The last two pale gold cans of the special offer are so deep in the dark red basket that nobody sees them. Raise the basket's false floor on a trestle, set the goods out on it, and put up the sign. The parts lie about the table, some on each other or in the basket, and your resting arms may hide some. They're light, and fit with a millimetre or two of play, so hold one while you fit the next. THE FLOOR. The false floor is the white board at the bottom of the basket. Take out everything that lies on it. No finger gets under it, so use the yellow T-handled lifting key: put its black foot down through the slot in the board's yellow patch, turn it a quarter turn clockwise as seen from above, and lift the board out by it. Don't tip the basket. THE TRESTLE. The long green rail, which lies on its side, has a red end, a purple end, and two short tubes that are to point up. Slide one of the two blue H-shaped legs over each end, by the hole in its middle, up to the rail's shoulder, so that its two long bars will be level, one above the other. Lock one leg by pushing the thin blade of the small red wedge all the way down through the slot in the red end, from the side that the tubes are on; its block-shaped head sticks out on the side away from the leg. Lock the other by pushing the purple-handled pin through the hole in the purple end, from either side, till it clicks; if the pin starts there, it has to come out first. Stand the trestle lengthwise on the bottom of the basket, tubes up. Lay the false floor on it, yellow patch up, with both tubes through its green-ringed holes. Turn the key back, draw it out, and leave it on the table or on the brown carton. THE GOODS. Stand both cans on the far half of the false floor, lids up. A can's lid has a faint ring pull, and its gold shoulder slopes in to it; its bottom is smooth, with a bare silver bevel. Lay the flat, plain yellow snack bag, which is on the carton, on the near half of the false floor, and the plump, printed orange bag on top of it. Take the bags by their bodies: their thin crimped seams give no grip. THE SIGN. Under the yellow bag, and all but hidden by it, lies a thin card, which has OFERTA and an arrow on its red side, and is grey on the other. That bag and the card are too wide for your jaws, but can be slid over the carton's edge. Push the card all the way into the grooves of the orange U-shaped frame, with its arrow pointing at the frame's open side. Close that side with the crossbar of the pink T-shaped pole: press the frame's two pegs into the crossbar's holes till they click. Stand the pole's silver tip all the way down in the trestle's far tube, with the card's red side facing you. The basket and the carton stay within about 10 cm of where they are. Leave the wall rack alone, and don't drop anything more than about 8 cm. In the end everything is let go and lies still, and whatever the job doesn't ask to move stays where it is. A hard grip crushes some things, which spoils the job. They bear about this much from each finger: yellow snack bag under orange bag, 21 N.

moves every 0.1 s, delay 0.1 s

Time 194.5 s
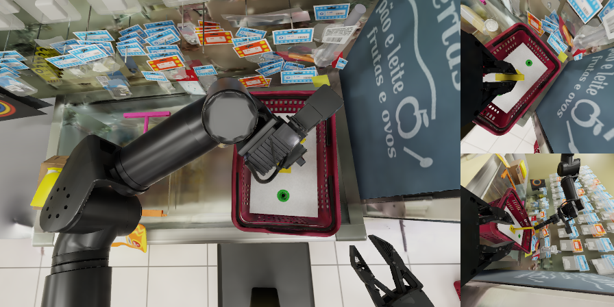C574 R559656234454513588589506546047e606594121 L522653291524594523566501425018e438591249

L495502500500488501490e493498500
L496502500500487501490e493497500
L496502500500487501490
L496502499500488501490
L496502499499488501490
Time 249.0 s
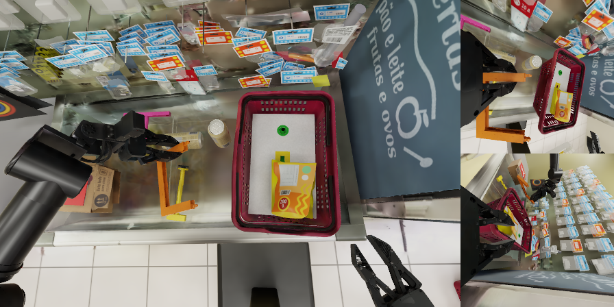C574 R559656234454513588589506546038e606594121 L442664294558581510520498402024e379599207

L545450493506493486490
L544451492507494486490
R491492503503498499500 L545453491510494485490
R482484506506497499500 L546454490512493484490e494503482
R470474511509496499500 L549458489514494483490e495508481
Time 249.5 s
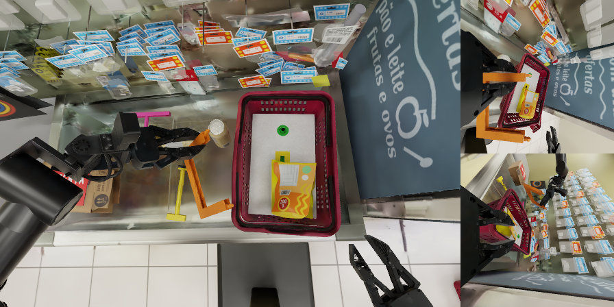C574 R557654234452511587588504548038e605595122 L467639292575560529533505406024e376597200

R461470514510495498500 L552461489517495482490
R458470521511496498500 L554471490520496480490
R458473525511497499500 L556477493522496478490
R464480531509498500500 L552495497519497479490
R471487535506499501500 L548503500517499480490e542570501
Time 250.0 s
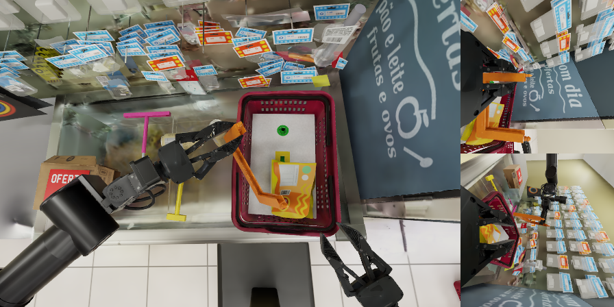C574 R537643243446499584584492554038e602605123 L493620292584516553547527416024e379608195

R481492528503499501500 L530507503511499484490e537555498
R488493519 L517505503505499488490
R494496509 L505502504503499494490
R497497503 L502499501
L500498500
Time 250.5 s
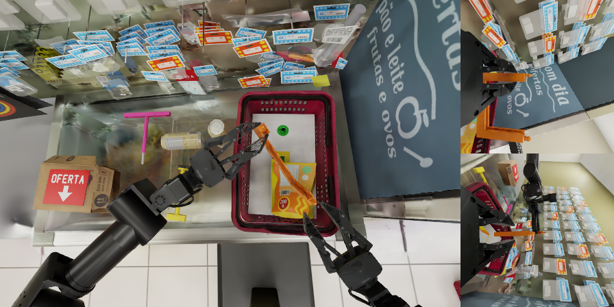C574 R530640252445495583583491555038e601616128 L503623293584491554554530422024e391628196

L501497499
L501497499
L501497499
L500497500
L500498500
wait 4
R496502511501501499500
R492504521501501498500
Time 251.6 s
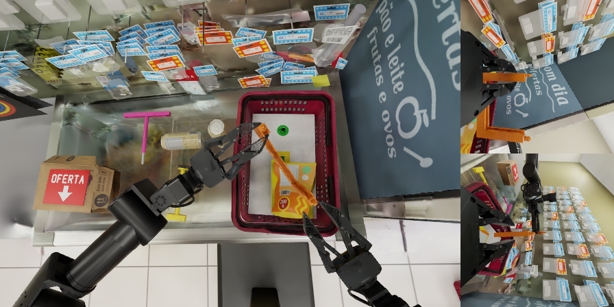C574 R529640253445495584583491554038e600617129 L504622293584490554554530422024e391628196

R491501521
R492498517
R494498512
R495498509
R495498508
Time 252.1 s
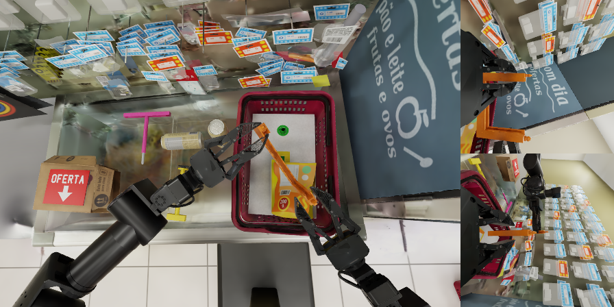C574 R525641261446496584584489554038e598624134 L504622293584490554554530422024e391628196

R495499507
R497498504
hold
hold
hold
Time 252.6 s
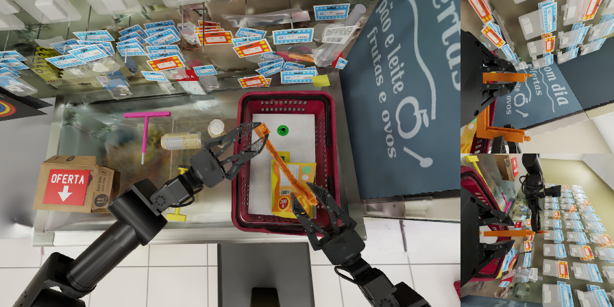C574 R524640263446495584584489554038e598626136 L504622293584490554554530422024e391628196

hold
R501500500500500500462
R501500500500500500462
R500501500500500500472
R500501500500500500485
R500501500500500500485
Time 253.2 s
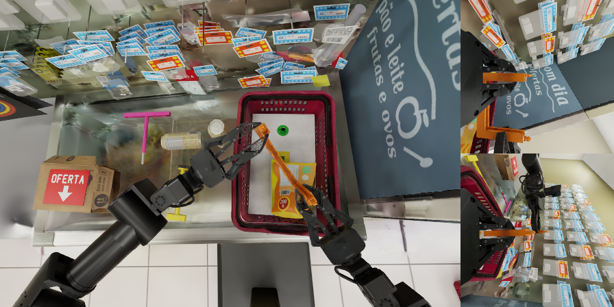C574 R524640263446495584584489553016e598626136 L504622293584490554554531422024e391628196

R500501500500500500485
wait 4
L500500500499500500519
L500500500499500500519
L500500500500500501517
R499497500 L499502501500500501507
R499497500
R500498500
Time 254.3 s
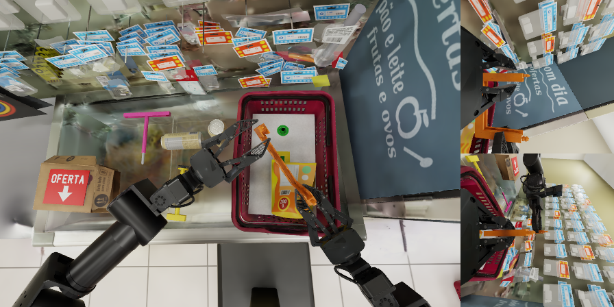C574 R524641263446496584584489554016e598627136 L504622293584490554554530422041e391628196

hold
hold
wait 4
L488501493500500500517
L475503485500500500517
L463508481502501504513
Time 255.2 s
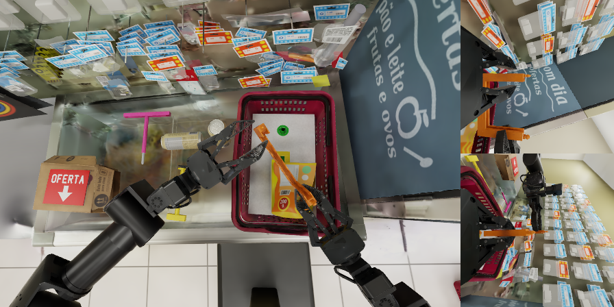C574 R524641263446495584584489554016e598627136 L501621291584490554554531422050e389625194

L457511479504502508505
L450513491512505515500
L447516501518508522500
L443514512522506523500
L443509515524506521500e498495503
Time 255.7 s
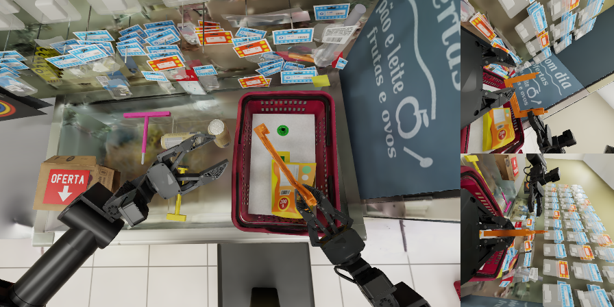C574 R524641263446495584584489554016e598627136 L478627284590501544535558426058e378612188

L443509515524505521500e502501505
L443507515524503520500
L441507513524503520500
L440506513524503520500
L440505512523501520500
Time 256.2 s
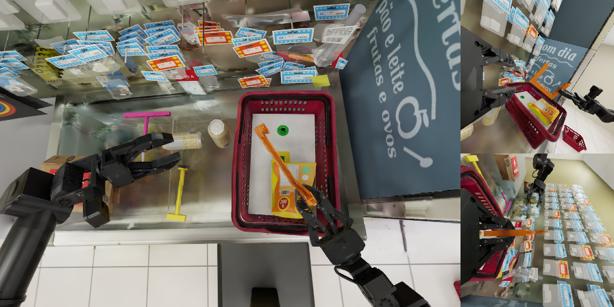C574 R524641263446495584584489554016e598627136 L449634288590522538496590458058e378609191

L441503511523500519500
L445503508519499518500
L449502507516498516500
L451503503515498515500
L453505502513498514500
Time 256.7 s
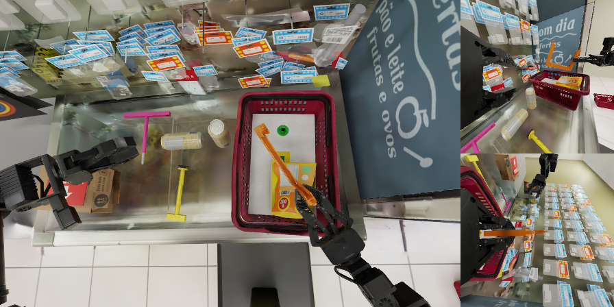C574 R524641263446495584584489554016e598627136 L420638290578539548460591490058e377607193

L452507501512498514500
L451507501511497515500e492492482
L447510500510497517500e485480473
L440521493506497521500
L441525492503497521500
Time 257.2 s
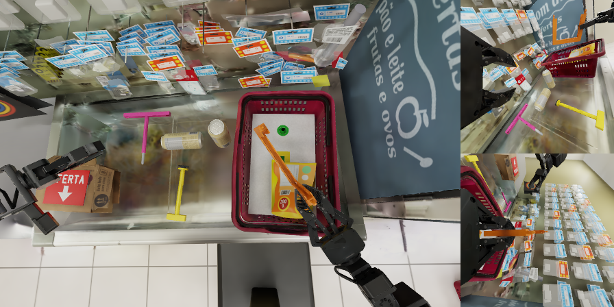C574 R524641263446495584584489554016e598627136 L392643291561550561434575504058e375604187

L443526493502497520500e491479483
L444527494499498519500e492478490
L442533492496498520500
L443532496496498519500
L445532497495498519500
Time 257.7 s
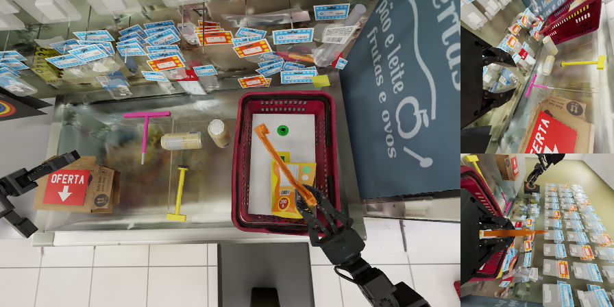C574 R524641263446495584584489554016e598627136 L361656289536568564411546501058e372596182

L446532499495500519500
L447531503495501519500e504504522
L455528508497502519500
L464523514500504518500
L481517510501504512500
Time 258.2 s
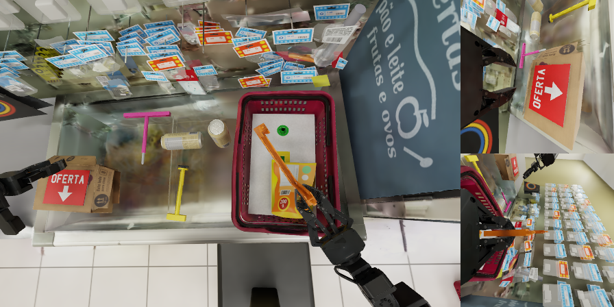C574 R524641263446495584584489554016e598627136 L333673288508582556401510499058e372596189

L495512505502503507500
L499506501501501504500
L501505496
L502501499
hold
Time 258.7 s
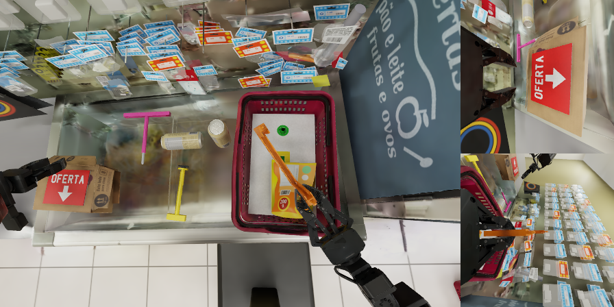C574 R524641263446495584584489554016e598627136 L329677290501582557400500502058e374599190

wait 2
L501523500500501499500
L501546500500502499500
L505541499
L506520501
L500506502
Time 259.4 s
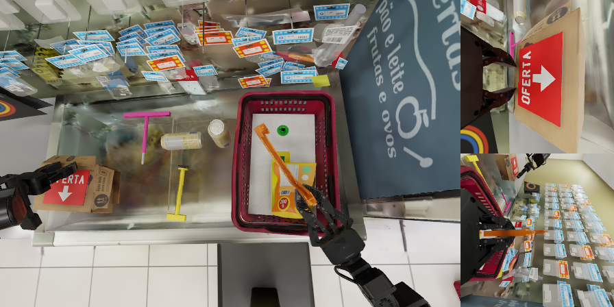C574 R524641263446495584584489554016e598627136 L329689290503582557400501504058e376605193

L501508499
L501508495
L501507492
L499505483
L498505475
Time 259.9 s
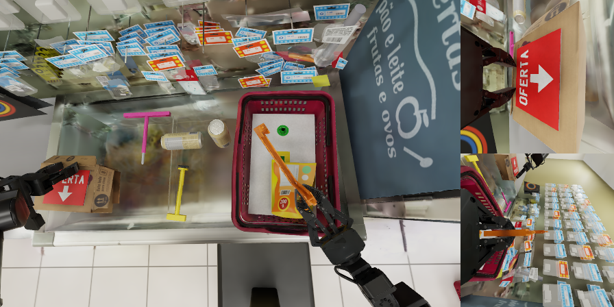C574 R524641263446495584584489554016e598627136 L329691289503581559400501504058e376605192

L496505469
L496506468
L496506467
L497507467
L497508476497501501500
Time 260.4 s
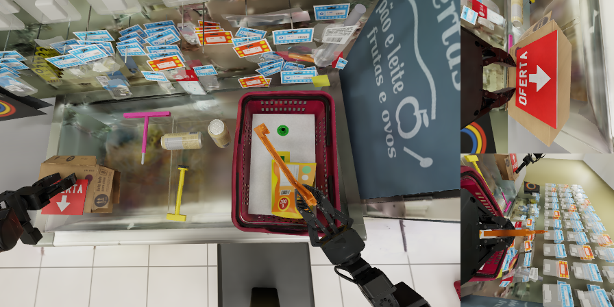C574 R524641263446495584584489554016e598627136 L329690278503580560400502503058e372598182

L498509484496501501500
L500505493
L500504495
L500504496
L500504496
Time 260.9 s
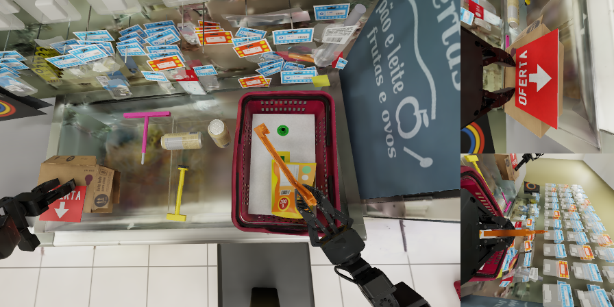C574 R524641263446495584584489554016e598627136 L328691274503581558400501504059e371595180

L500503497
L500503497
L500503497
L500503498
L500503498
L500502498
L500502498
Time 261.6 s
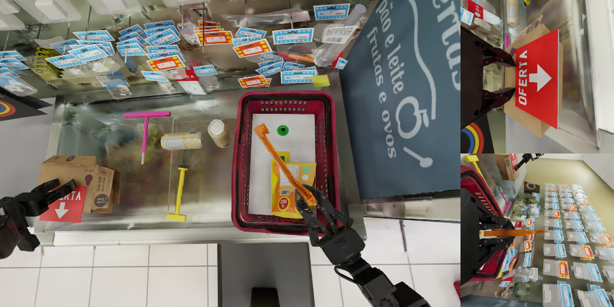C574 R524641263446495584584489554016e598627136 L328691274503582558400501504059e371595180

L500502498
L500502498
L500502498
L500502498
L500501498
L500501498
L500501498
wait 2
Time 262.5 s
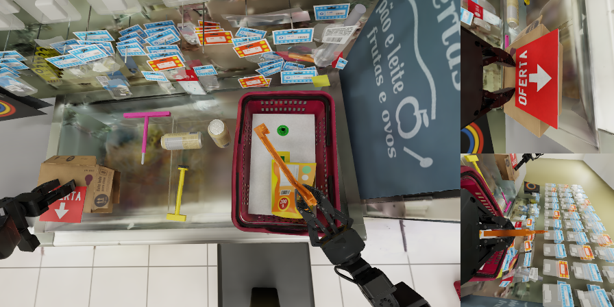C574 R524641263446495584584489554016e598627136 L328691274503582558400501504059e371595180

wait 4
L501499504
L501496509
L501492511
L501488512
L502476510
L501465510503500500500
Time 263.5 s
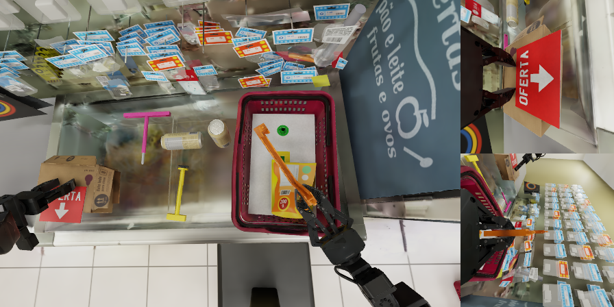C574 R524641263446495584584489554016e598627136 L329691275503583556400502503060e371595181

L496466507503500501500
L496480502501500498500
L500490500502499499500
L500485503509492491500e500467508
L501479504517485480500e499457512
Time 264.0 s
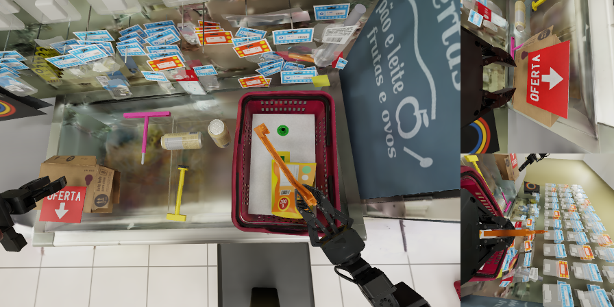C574 R524641263446495584584489554016e598627136 L328680276504581558400505501060e370587180

L496482492518480475500e499449517
L494480486520477470500e500450518
L488477475522473466500e500449518
L481475464524470465500e500449519
L475475450524467464500e500450520
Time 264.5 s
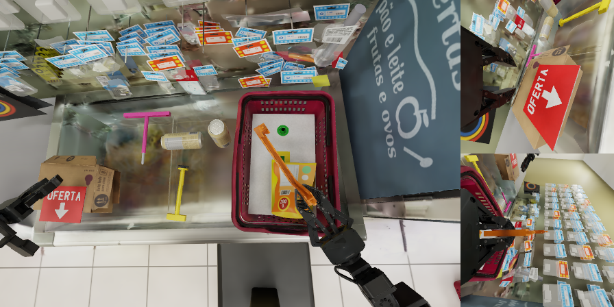C574 R524641263446495584584489554016e598627136 L331675274513565575407534486060e370585174

L471476439525465464500e501454522
L469481427525463464500e500462525
L468487417524462464500e500473526
L472501410524462465500e500492524
L477514407523462466500e500512520
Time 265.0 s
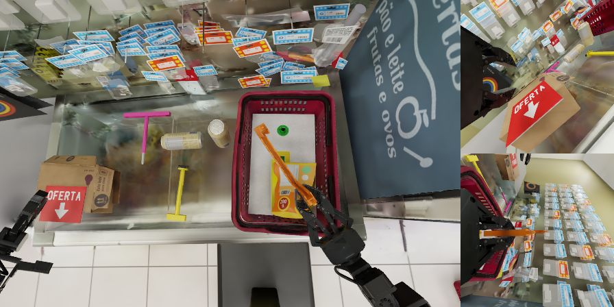C574 R524641263446495584584489554016e598627136 L330668260510536593437574478060e370580170

L486534411523464466500e502539512
L497551417522467467500e506563501
L510564443517475472500e513576492
L521565477512486479500
L510538493510490487500
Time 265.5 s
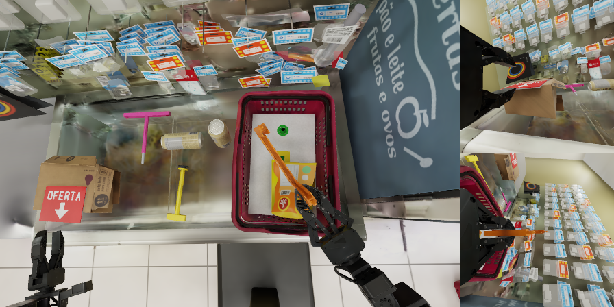C574 R524641263446495584584489554016e598627136 L329683233476505597489599492060e372598173

L507524498506494492500e514533488
L502507504504496497500e507515490
L501502504503498499500e503506491
L500499504e501503491
L500499503e501501491
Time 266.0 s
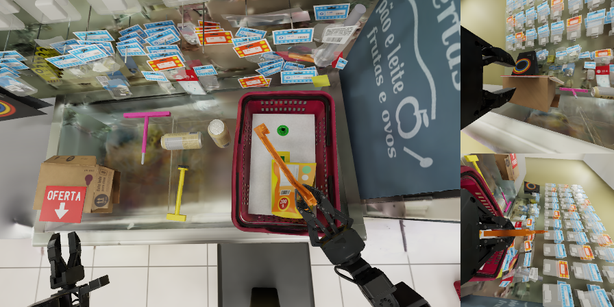C574 R524641263446495584584489554016e598627136 L332692231469501595500600499060e377611171

L500499503e500500492
L500499504e500500492
L500499503e500500492
L500499502e500499491
Le500499491
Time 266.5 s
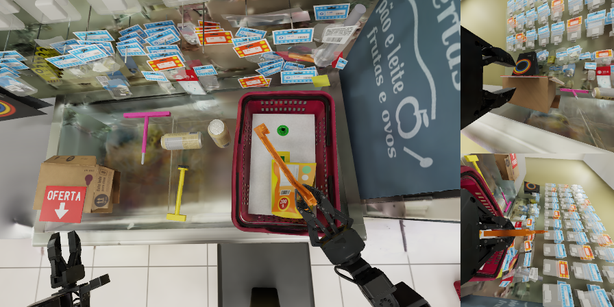C574 R524641263446495584584489554016e598627136 L332692231469500595500600500060e377612171

Le500499491
Le500499491
Le500499491
Le499499491
Le499499491
L496498512500500500472
L492497524500500500472
L491495527500500500479
L493497523500500500492
L495498516e502504512
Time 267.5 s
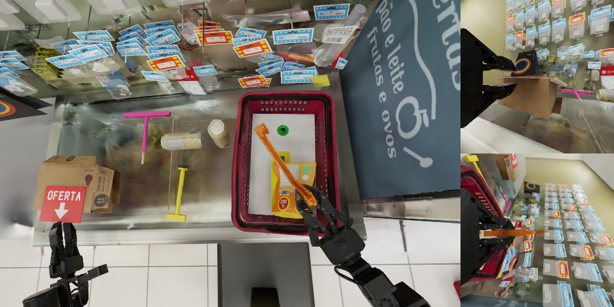C574 R524641263446495584584489554016e598627136 L329691239468500595500600500033e377612173

L497499512e503504512
L500500512
L498499511
L499500505
L500501501
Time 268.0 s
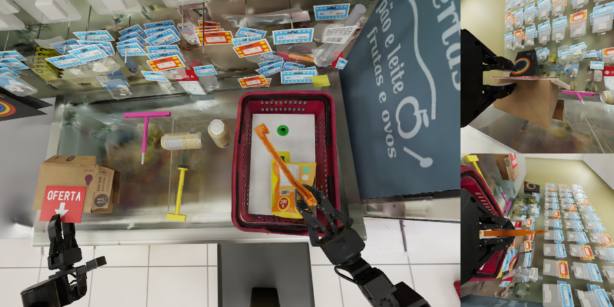C574 R524641263446495584584489554016e598627136 L327691245468500595500600500032e378613177

hold
hold
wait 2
L499501499500501500468
L500501499500501500468
L501501499499500501478
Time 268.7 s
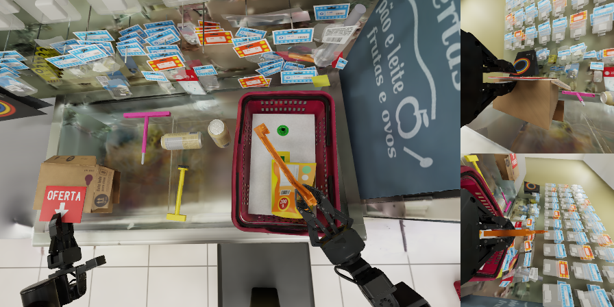C574 R524641263446495584584489554016e598627136 L327691245468499595500600501013e378614177

hold
L499499500500500500495
L499499500501500500495
hold
hold
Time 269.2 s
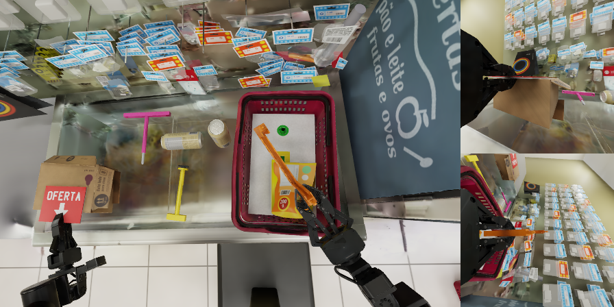C574 R524641263446495584584489554016e598627136 L327691245468500595500600500005e378613177

hold
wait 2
R494503507502498493490 L499493500
R488506514503497486490 L500488501
R476506529506496480490 L499479501
R468506540508494475490 L499474502
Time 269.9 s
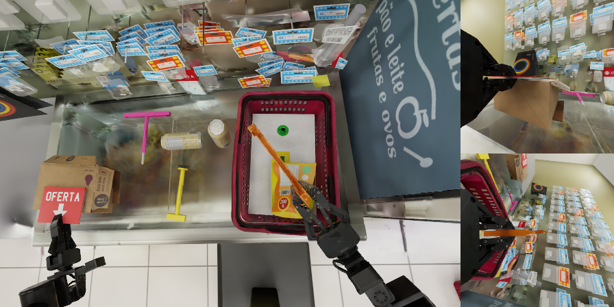C574 R520644267444502583580476555016e598630141 L327689244468500595500600500005e376609177

R465504547510497475490 L503472506
R466502549512502476490 L509472509
R467501543512509480490 L516473514
R470500538512514482490 L519475517
R474501525510515485490 L523476520
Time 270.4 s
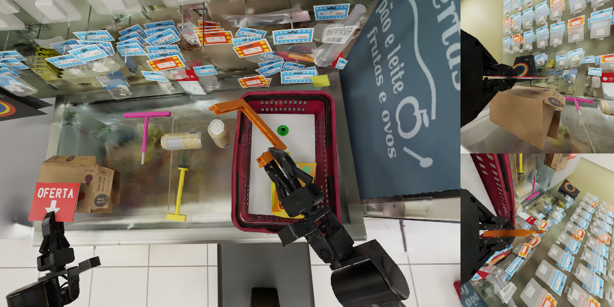C574 R506649289453510588563434542016e590644164 L332677248468500595499600500005e371594175

R480500516508515487490 L525477520
R487500506505510491490 L525480520
R491499501503505494490 L525483520
R498500501502502496490e500501508 L516489514
R498499501e504500507 L506494507
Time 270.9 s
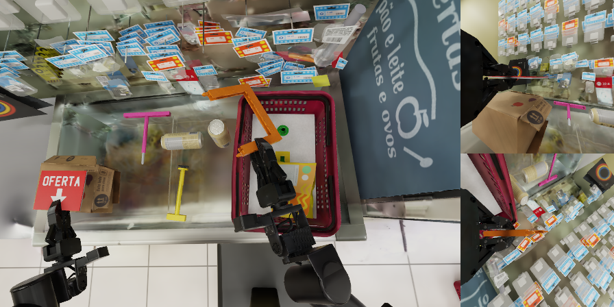C574 R499650295472507596555419522016e575651171 L343669256468500595500600500005e370585175

L500497502
L500498502
L500498502
L500498502
hold
hold
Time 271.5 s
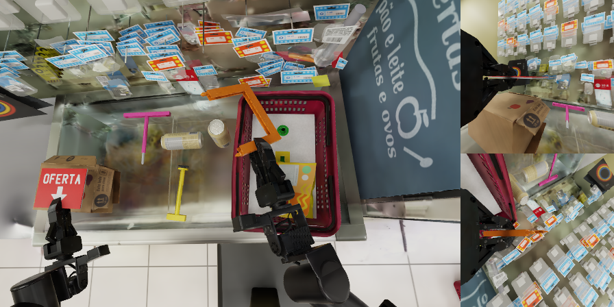C574 R499650295472507596554419522016e576651172 L344668257468500595500600500005e369585175

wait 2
L501500501e500499500
L502500503499501499495e500499500
L505501506498502498495e500498499
L507499510499502498495e500497499
L510498514499503497495e500497499
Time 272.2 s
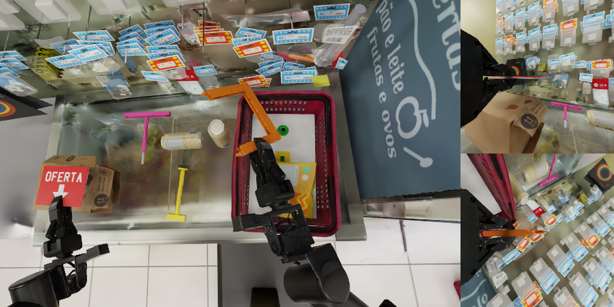C574 R499650295472507596554419522016e576651172 L345668259470501595501600499005e369584174

L513498517498503496495e500496498
L514497518497504495495e500495497
L517495521497505495495e500495496
L519493522498505495495e500496495
L523491524498506495495e500496494
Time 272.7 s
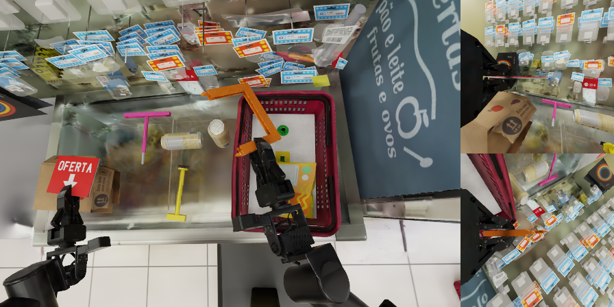C574 R499650295472507596554419522016e576651172 L353668268478509597509599492005e369582173

L526490525497507495495e500496493
L527487525497507495495e500496492
L530486524497508495495e500497491
L533485523497509495495e500499490
L536483522497509496495e501501489
